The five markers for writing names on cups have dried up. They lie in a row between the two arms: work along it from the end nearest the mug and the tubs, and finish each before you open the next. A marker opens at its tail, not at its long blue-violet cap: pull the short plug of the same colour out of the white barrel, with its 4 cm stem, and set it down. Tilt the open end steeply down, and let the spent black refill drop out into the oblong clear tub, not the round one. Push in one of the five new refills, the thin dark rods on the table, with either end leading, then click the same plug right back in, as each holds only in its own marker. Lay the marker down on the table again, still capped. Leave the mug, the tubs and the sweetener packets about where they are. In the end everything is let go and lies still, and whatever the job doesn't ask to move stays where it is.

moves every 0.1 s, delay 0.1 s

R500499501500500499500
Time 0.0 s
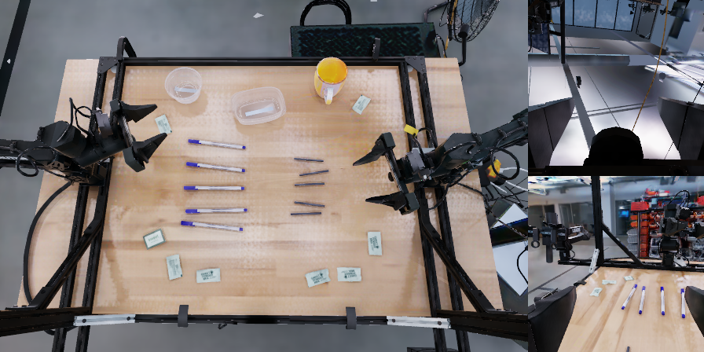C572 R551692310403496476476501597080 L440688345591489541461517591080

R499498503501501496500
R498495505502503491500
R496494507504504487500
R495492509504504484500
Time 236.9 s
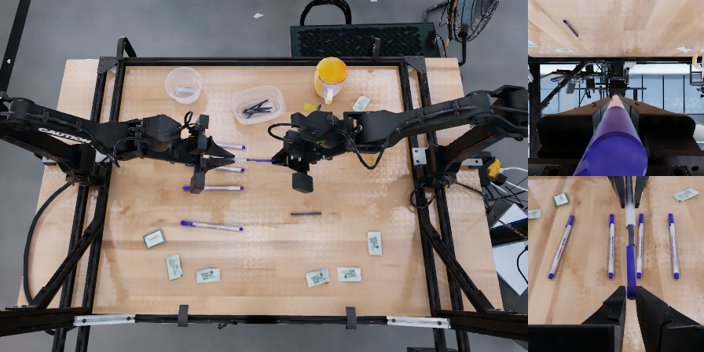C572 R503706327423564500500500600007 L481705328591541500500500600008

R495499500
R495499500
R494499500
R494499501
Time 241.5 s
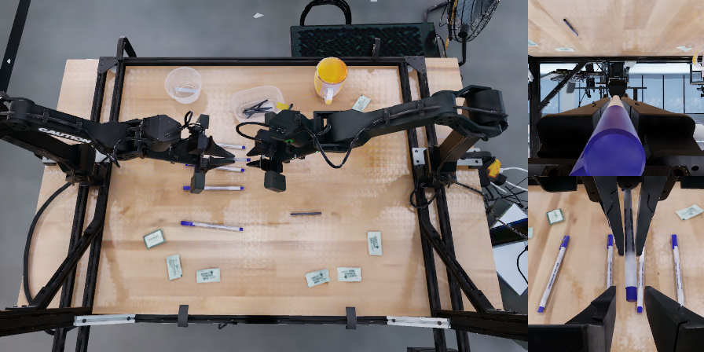C572 R489706328423564500500500600020 L481705328591541500500500600008

hold
R502500500
R504501500
R505499499
R505498500
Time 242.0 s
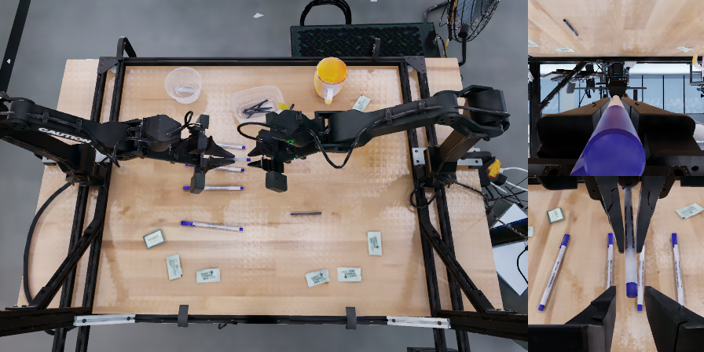C572 R490706328423564500500500600020 L481705328591541500500500600008

R505499500
R505500501
R503499500
R503495500
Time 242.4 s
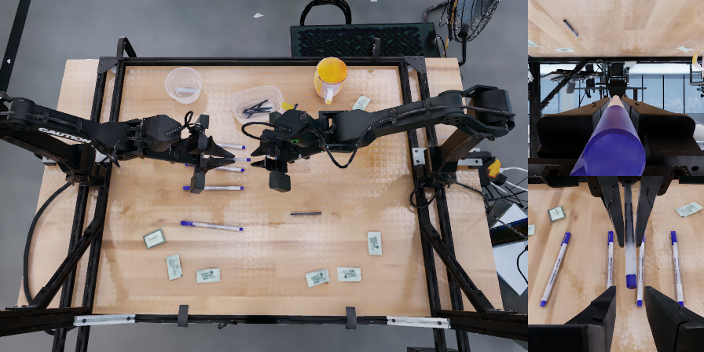C572 R491706328423564500500500600020 L481705328591541500500500600008

R504491500
R503492500
R501497500
hold
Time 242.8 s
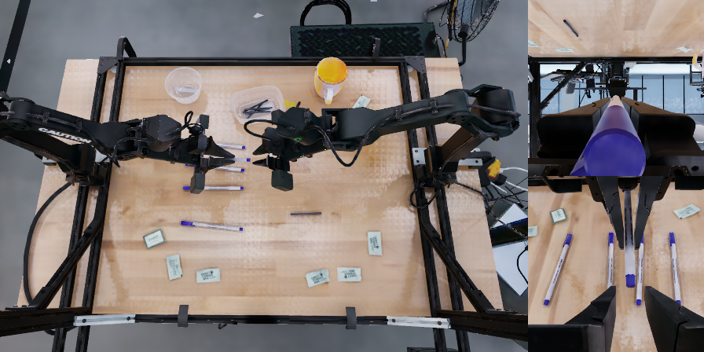C572 R493704328423564500500500600020 L481705328591541500500500600008

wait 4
L501509493499500502493
L503530475497499507493
L501554456497498513493
L494567447499497516493
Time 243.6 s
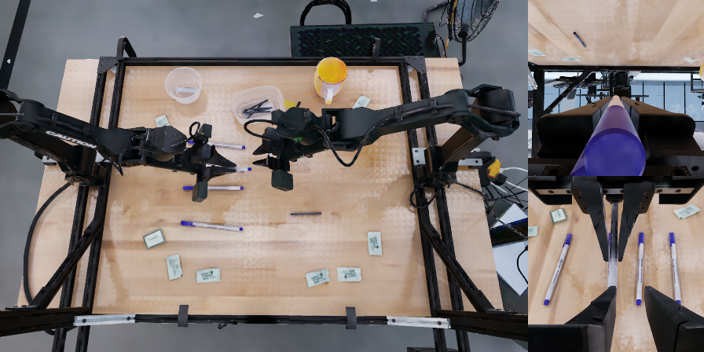C572 R493704328423564500500500600020 L481716319587549499499503600008

L487562451502497513493
L488541469503498508493
L494517488501499503493
L499503498
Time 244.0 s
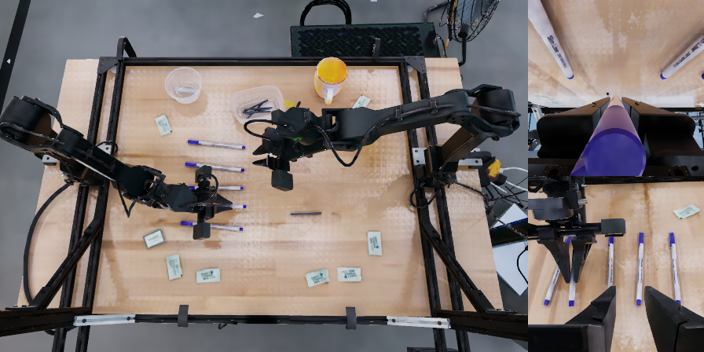C572 R492703328423564500500500600020 L477734305580560503497500600008

hold
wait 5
L500506500
L500511500
L499515501
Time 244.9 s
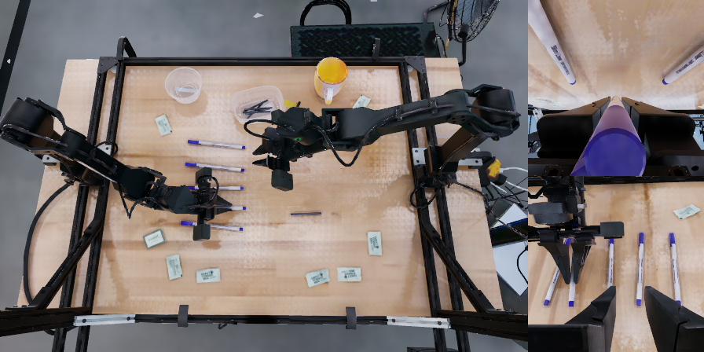C572 R492703327423564500500500600020 L477736305580560503497500600008

L500512500
L500508500
L500505501
L500505501
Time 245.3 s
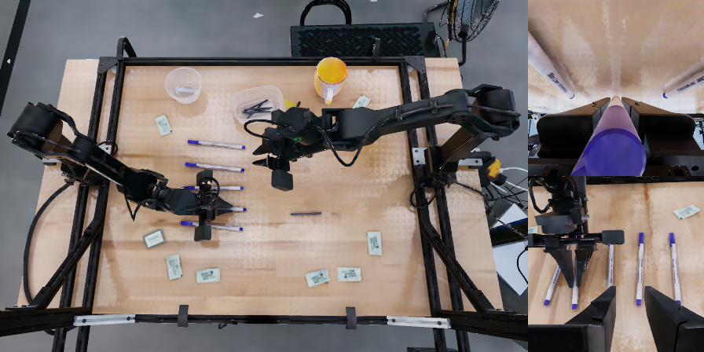C572 R492703327423564500500500600020 L477739305580560503497500600008

L500505500
L499506500
L499506500
L499507501
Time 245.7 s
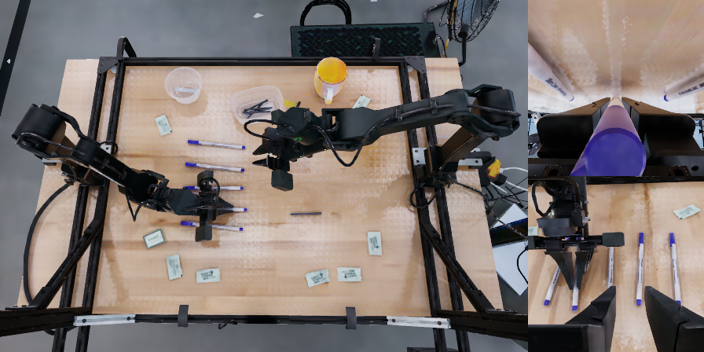C572 R492703327423564500500500600020 L478740305581559503496501600008

L499506501
L498508501
L497507501
L498505500
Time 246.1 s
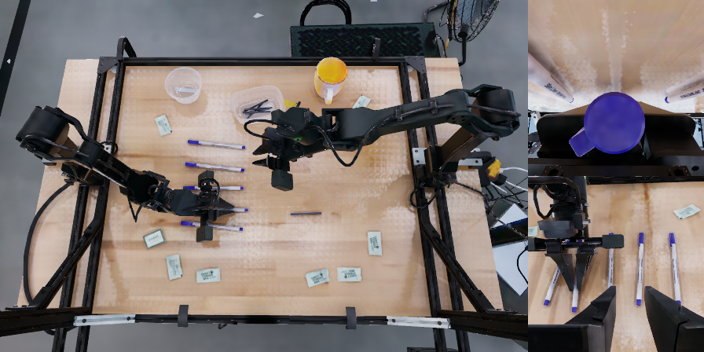C572 R492703327423564500500500600020 L478741305581558503496501600008

L497505501
L497504501
L498504501501500501517
L498503500501500501517
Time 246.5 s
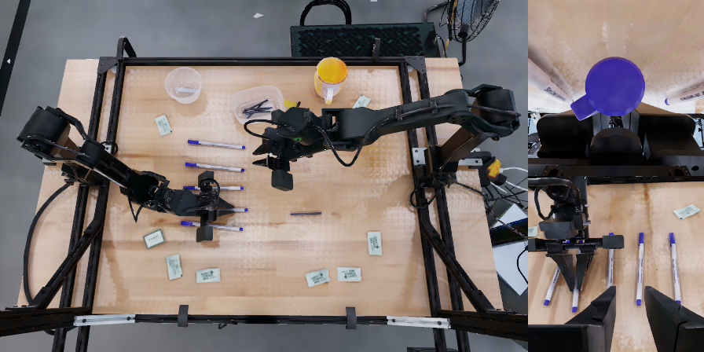C572 R492703327423564500500500600020 L478742305581559503496500600010

L498503501501500501513
hold
hold
hold
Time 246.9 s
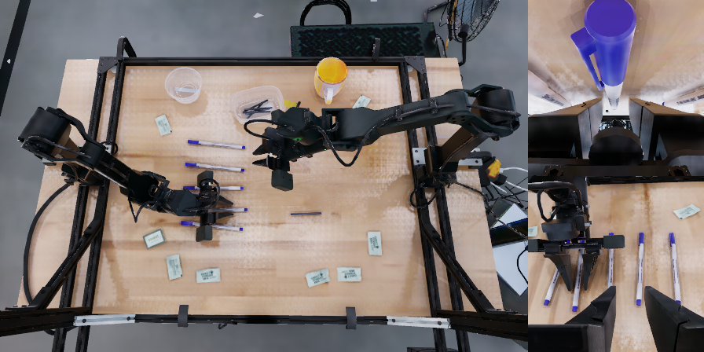C572 R492703327423564500500500600020 L477742306581559504496500600023

hold
L500494500
L500488500
L501483499
L502481500
L502487501
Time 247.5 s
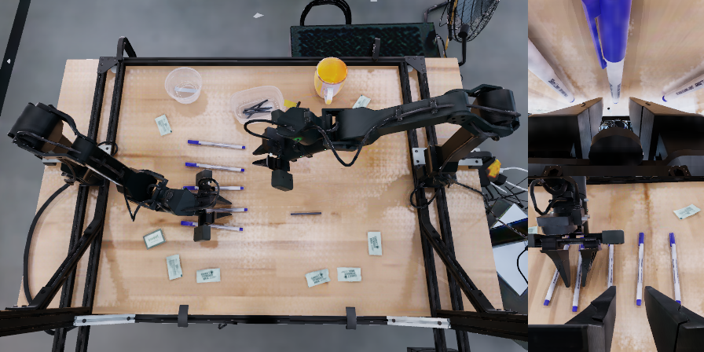C572 R492703327423564500500500600020 L476738305579561503497500600023

L502493501
L502497500
L502497500
L502497500
L502497500
L502497500
L501498500
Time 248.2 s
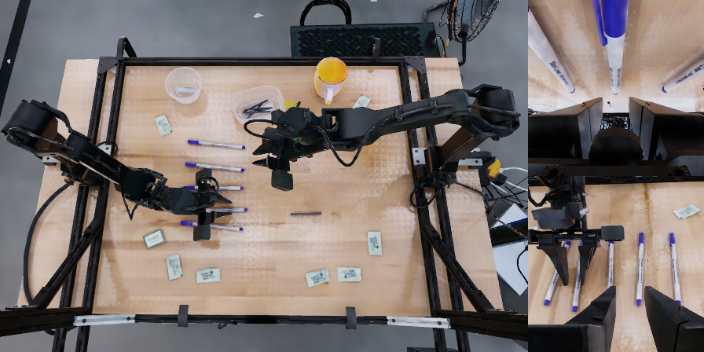C572 R492703327423564500500500600020 L477737305580560503496500600023

hold
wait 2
R495507493500501500500
R484524474500503499500
R474548449499504498500
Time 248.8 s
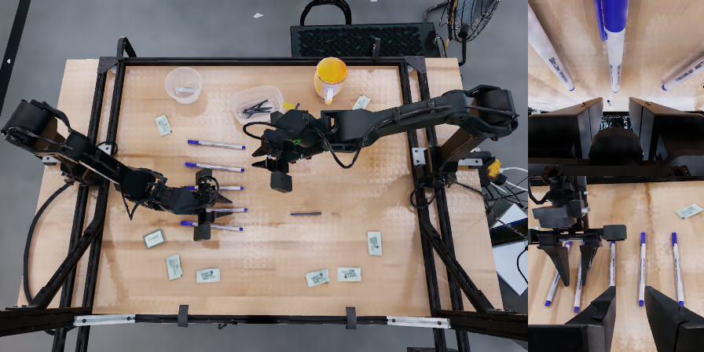C572 R490707323423564501501500600020 L477736305580560503496500600023

R475564431499506498500
R484569425499507499500
R494561432500506501500
R500541456500504502500
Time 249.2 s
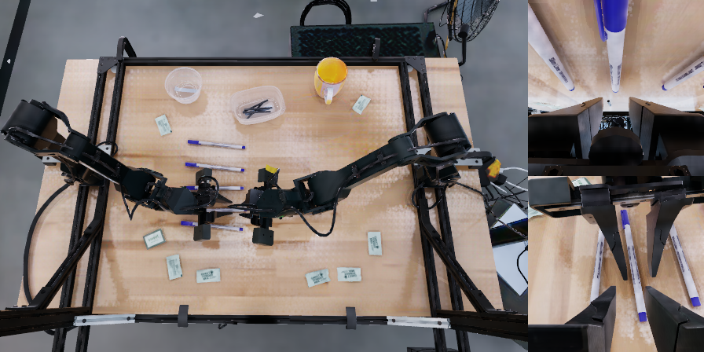C572 R484734295425565507509500600020 L477736305580560503496500600023

R501517483
R500503498
hold
hold
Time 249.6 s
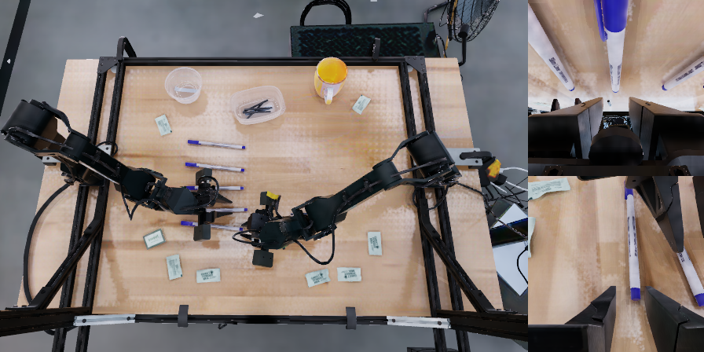C572 R484738291424564508511500599020 L477736305580560503496500600023

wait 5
L496500487500504502500
L488502464500511506500
L484502458500513507500
L491500477500507504500
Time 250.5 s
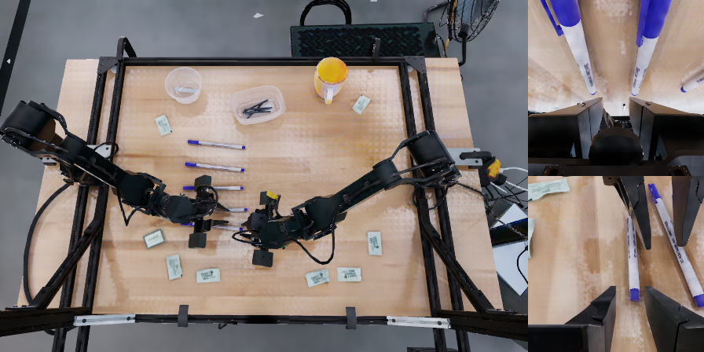C572 R484738291424564508511500599020 L473737294576565494508499600023

L498500495
hold
hold
hold
